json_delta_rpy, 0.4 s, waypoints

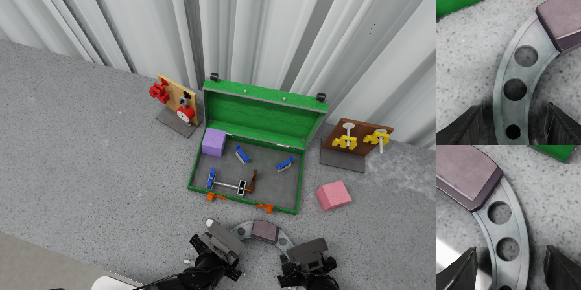R 282 -159 20, 48 33 -81, 57 -82 1, 54. L 255 21 22, 54 -22 -81, -37 -93 0, 53. Camera 156 12 807, 43 13 -89, 29 -96 0

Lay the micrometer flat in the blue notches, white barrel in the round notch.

{"right": {"position": {"x": 2.6, "y": 1.1, "z": -4.2}, "rotation": {"roll": 0.1, "pitch": -0.3, "yaw": 0.2}, "grip": 0.55}, "left": {"position": {"x": 3.2, "y": -0.1, "z": -3.8}, "rotation": {"roll": -0.8, "pitch": 0.0, "yaw": 0.5}, "grip": 0.52}}
